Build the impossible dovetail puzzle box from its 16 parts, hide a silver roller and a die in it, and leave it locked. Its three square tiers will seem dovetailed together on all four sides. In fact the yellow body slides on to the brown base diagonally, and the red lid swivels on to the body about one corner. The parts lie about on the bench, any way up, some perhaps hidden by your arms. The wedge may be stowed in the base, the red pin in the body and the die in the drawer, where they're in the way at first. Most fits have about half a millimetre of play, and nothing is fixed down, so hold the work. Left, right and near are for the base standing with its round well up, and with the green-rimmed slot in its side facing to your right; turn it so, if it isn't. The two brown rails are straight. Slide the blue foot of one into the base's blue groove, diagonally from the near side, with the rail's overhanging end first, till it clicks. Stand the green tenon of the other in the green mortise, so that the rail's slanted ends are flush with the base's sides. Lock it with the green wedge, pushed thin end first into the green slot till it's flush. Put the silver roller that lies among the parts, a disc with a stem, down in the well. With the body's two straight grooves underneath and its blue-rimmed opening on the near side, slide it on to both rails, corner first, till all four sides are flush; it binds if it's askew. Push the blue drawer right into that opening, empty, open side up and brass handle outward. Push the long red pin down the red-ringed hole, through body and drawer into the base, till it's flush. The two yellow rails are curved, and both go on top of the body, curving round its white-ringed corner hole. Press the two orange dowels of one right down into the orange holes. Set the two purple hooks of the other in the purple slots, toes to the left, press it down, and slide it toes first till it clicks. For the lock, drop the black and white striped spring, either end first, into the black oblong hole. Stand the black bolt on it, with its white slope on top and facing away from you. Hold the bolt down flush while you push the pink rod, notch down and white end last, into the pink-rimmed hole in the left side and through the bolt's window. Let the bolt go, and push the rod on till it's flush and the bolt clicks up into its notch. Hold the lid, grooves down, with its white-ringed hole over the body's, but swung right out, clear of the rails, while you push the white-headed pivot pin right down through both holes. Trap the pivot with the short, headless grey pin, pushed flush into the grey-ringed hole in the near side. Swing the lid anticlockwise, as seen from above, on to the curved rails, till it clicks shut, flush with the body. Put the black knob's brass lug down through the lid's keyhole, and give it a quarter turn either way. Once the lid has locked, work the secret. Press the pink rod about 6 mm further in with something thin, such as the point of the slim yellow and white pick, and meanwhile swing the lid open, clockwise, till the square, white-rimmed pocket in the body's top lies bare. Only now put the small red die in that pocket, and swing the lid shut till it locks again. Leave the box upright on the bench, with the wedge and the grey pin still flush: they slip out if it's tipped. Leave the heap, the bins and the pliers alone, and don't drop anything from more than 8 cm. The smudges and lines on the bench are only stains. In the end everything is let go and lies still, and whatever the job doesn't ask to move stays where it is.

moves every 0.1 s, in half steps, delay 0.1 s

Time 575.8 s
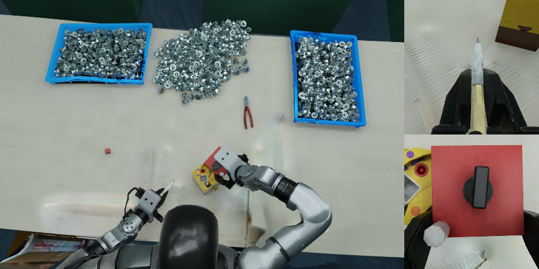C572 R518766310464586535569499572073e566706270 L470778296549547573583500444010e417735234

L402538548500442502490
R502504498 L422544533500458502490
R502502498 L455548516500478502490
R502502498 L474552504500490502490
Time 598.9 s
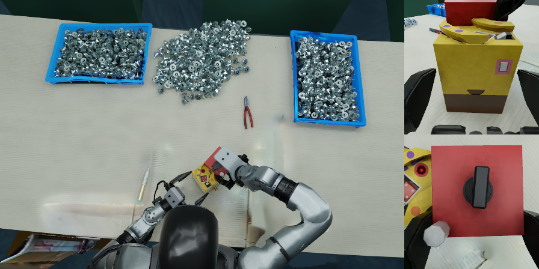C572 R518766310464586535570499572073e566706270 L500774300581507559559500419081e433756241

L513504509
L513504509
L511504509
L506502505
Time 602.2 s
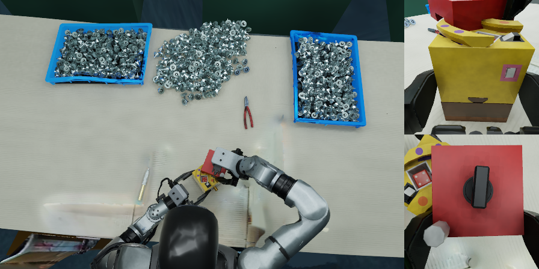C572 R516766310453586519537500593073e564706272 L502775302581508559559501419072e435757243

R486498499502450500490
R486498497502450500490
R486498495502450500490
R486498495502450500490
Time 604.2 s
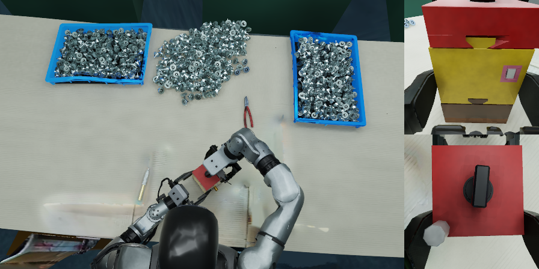C572 R509766307458585470441499580073e552713282 L503775302581507558558501419072e435758243

R496498496
R496498496
R498496496
R498498496500498500490
R498498498500504500490
R500498500500508500490
R502500502502510500490
R502500504500512500490
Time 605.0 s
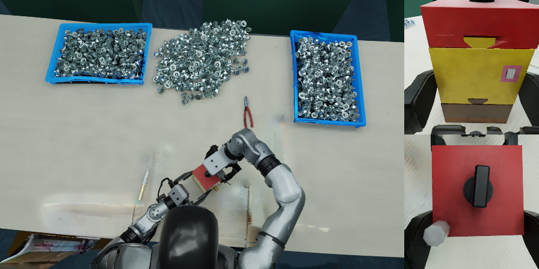C572 R509766307457586471443499582073e553713282 L503775302581507558558501419072e435758243

R502500504500512500490
R502500504500508500490
hold
hold
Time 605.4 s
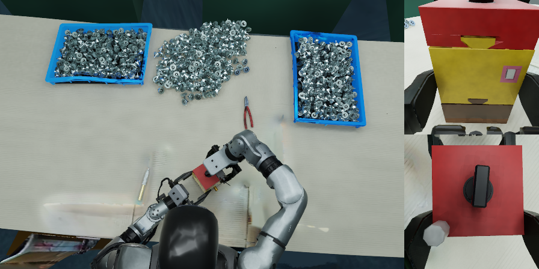C572 R510766307456586473446499584073e553712281 L503775302581507558558501419072e435757243

hold
R500500500500496500490
R498500498500488500490
R498500498500488500490
R498500500500492502490
hold
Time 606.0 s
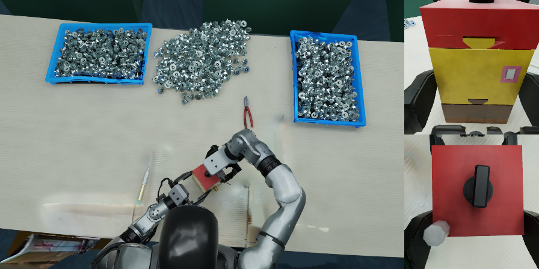C572 R509766307457586471444500583073e553713282 L503775302581507558558501419072e435758243

hold
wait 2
R500496500
R500494500
R498494500502498500514
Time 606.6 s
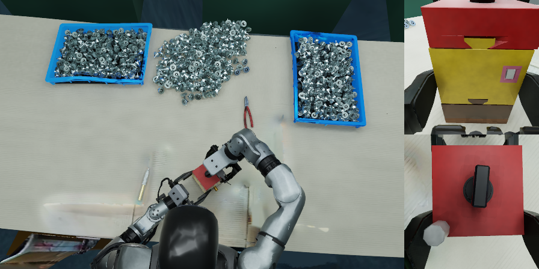C572 R509766307457585471443500582073e552713282 L503775302581507558558501419072e435758243

R500494502502498500510
R500494502502498500509
R498492504
R498492504
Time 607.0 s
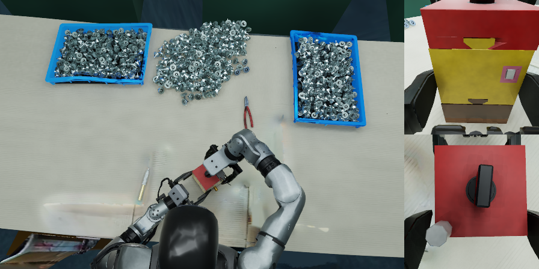C572 R510767306458585470443501582081e553713282 L503775302581507558558501419072e435758243

R498492504
R498492504
R509472513
R520452520
R524436526
R522432526504500506500
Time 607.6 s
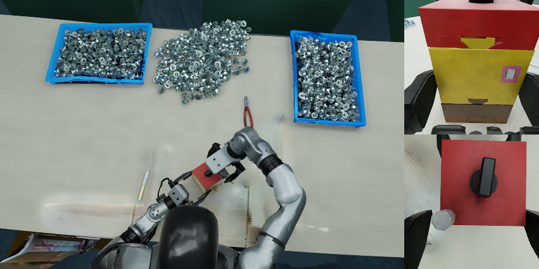C572 R512764307459586469443502582081e553712281 L503775302581507558558501419072e435758243

R514460525493518515500
R508486523484536523500e502506500
R500516520472554530500e506524498
R496536518469562533500
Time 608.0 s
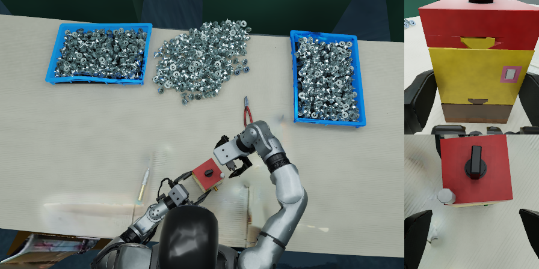C572 R516761310447579469458506590081e554713281 L503775302581507558558501419072e435758243

R495526516480544524460
R493500517495520514460
R491484515504504506460
R491486511504500506460
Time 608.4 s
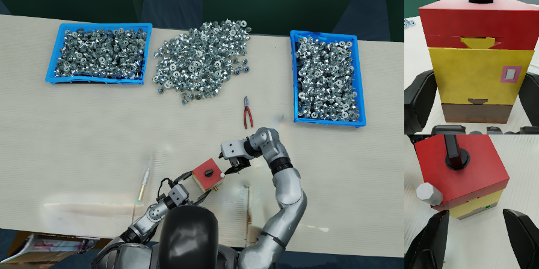C572 R516766311435571473475514596043e554717280 L503775302581507558558501419072e435758243

R493488509504500504463
R493486509506500503479
R495486506506500503500
R495486508506500503500
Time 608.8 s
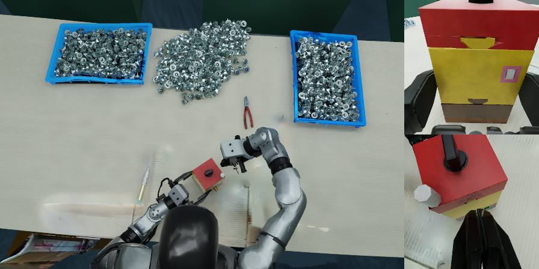C572 R516766311434571473475514596000e554717280 L503775302581507558558501419072e435758243

R495486508504500504500
R497486508504500504500
R495486510504500504500
R495486508506498503500
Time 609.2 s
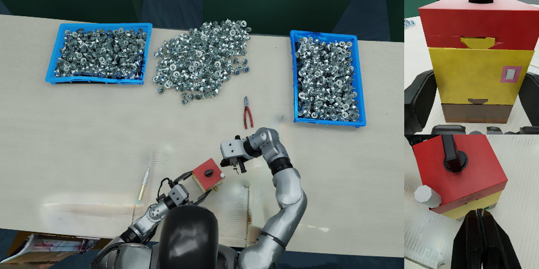C572 R516766311434571473476514596000e555717280 L503775302581507558558501419072e435758243

R495486508506498503500
R495486508506498503500
R495508512493522515500
R495530516478546526500
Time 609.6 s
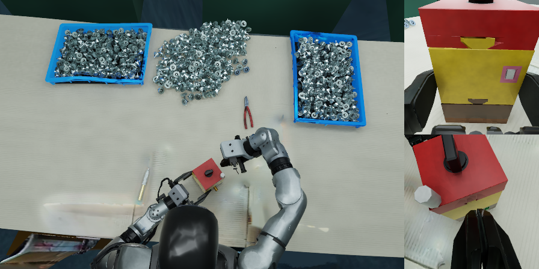C572 R516766311434570473477514596000e554718280 L503775302581507558558501419072e435758243

R492544523469564535500
R490540529469568535500
R493540533471568535500
R495540533471568535500
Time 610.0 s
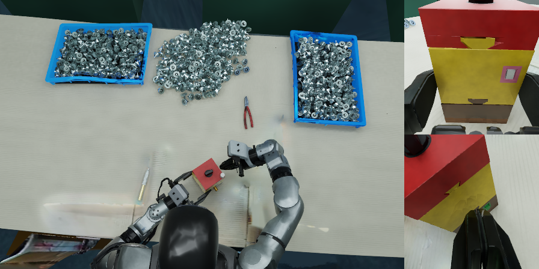C572 R515776312416553487507534594000e555728277 L503775302581507558558501419072e435758243

R497534532474560530500
R501526530480554526500
R500514526488540519500
R502506522491528513500
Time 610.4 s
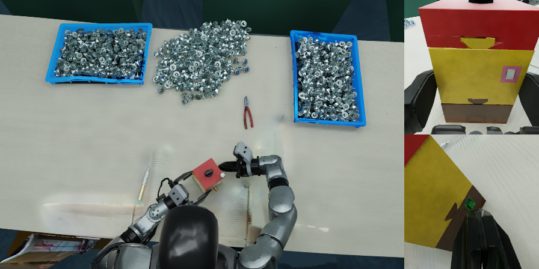C572 R514785315408539509530553579000e553736274 L503775302581507558558501419072e435758243

R498500518497516508500
R499498514501512506500
R501496512502506504500
R501496510
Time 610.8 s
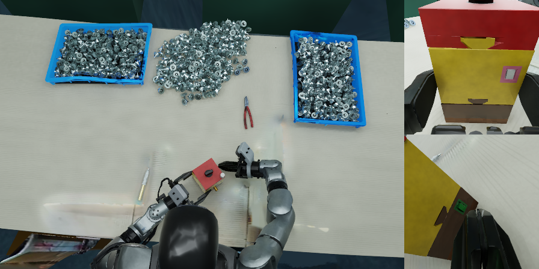C572 R514786316408535517535558574000e552739273 L503775302581507558558501419072e435758243

R501496508
R499498508
R499498508
R501498508
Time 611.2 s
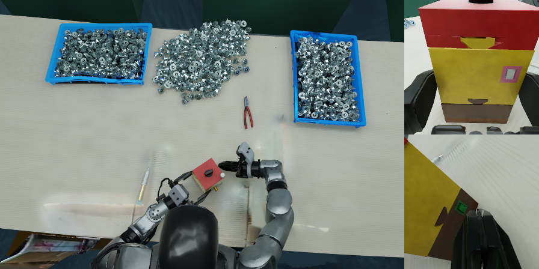C572 R514786316407534517535558573000e551739273 L503775302581507558558501419072e435758243

R499498508
R499498508
R494498504
R490498503
R488498501
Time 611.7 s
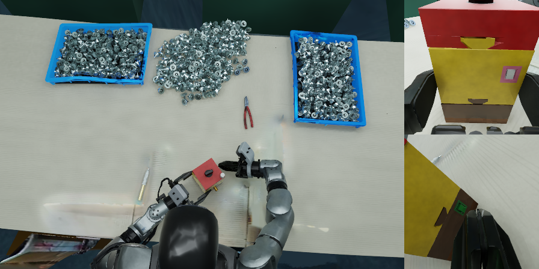C572 R514786316408534518536558573000e552739273 L503775302581507558558501419072e435758243

R484496497
R481496494
R481496494
R481496494
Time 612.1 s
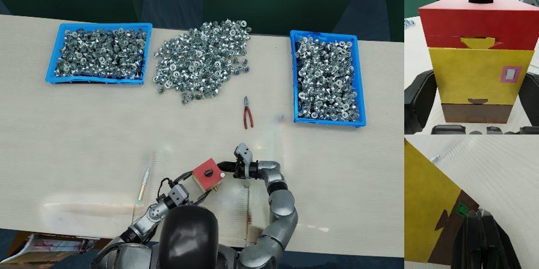C572 R513786316408535519537557573000e554738272 L503775302581507558558501419072e435758243

R481496494
R483496493
R490496497
R494496499
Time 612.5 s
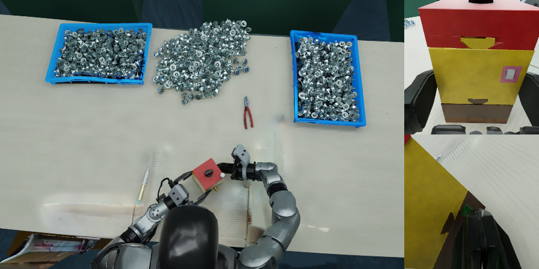C572 R511786315408535519537557573000e555738271 L503775302581507558558501419072e435758243

R496496500
R496496500
R496496502
R496496502
R496496502
R496496500
R496496500
R496496500
R496496502
R496496502
R496496500504500498500
R496496498504500496500
R494496499505500494500
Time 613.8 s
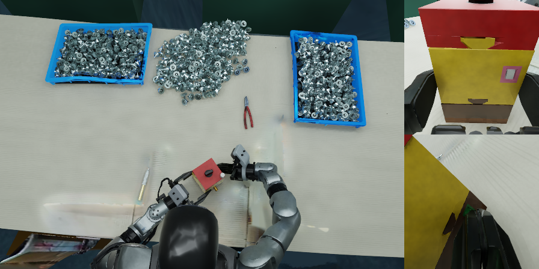C572 R510786314408536519537557573000e556737271 L503775302581507558558501419072e435758243

R496496500505500492500
R498496500505498494500
R498496502
R498494502
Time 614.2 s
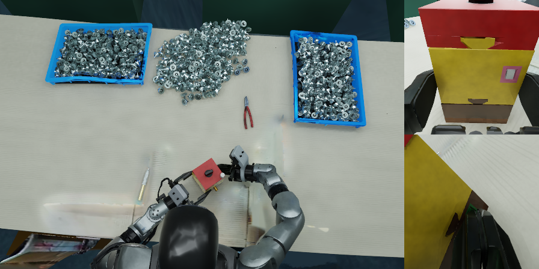C572 R510786314410539520540555574000e558736270 L503775302581507558558501419072e435758243

R498494502
R498494502
R498494502
R498494502
R498494502
R498494502
R498494502
R498494502
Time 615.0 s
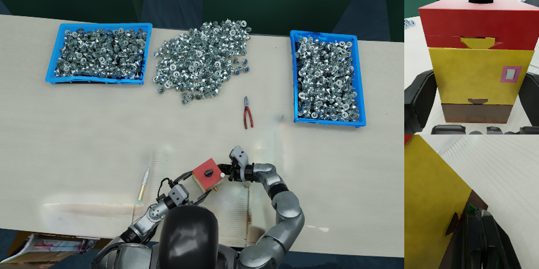C572 R510786314410539519539554574000e558736270 L503775302581507558558501419072e435758243

R498496502
hold
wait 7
R492500495
R487500493
